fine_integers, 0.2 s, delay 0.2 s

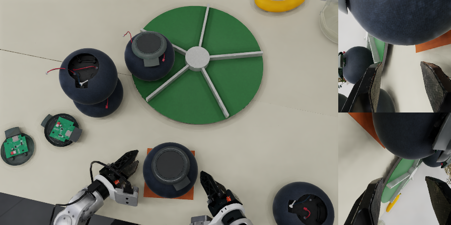R 248 -97 102, 69 48 -55, 16 63 76, 47. L 268 93 50, 81 -48 -35, -41 -2 -91, 42. Camera 140 -23 842, 32 7 -95, 21 -98 0
24785,-9697,10151,5954,22458,9616,4662,26785,9316,5021,-13375,18255,-14483,4161

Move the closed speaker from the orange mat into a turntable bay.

26368,-9685,5384,12069,18742,13435,4201,26645,8836,4422,-13195,18049,-14206,4110
